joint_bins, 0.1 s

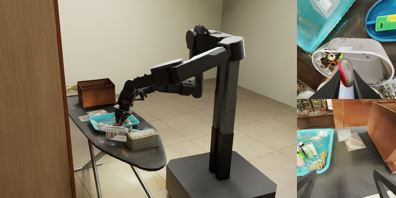R joints 3 5 -2 -104 -6 -1 32, 449 -239 107, 93 -2 -36, -3 -100 -2, 99. L joints 77 -10 -101 40 -14 -55 9, 624 112 91, 27 -11 -96, -73 63 -27, 20. Camera 1033 1686 823, -32 -88 -34, -94 34 0

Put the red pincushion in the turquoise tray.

128 128 128 128 128 128 128 253 128 124 138 133 141 122 111 41
